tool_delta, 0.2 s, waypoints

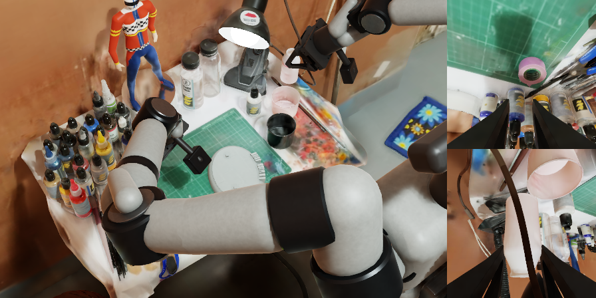R 152 969 940, -59 77 26, -41 -1 -91, 37. L -147 1024 727, -27 94 19, -55 1 -83, 25. Camera 1105, 0 81 58, 100 0 0

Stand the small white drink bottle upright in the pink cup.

R503510497502500501496 L500500500500500500501
